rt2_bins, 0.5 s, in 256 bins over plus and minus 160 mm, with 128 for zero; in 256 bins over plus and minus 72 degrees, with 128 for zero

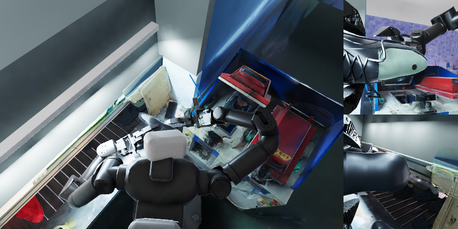R 338 20 314, -10 96 -28, 25 -24 -94, 92. L 327 48 306, 48 -86 17, 11 -13 -99, 86. Camera -130 -47 1351, 46 3 -89, 6 -100 0

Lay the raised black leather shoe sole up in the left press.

0 127 137 126 129 128 128 123 128 128 128 128 128 128 133
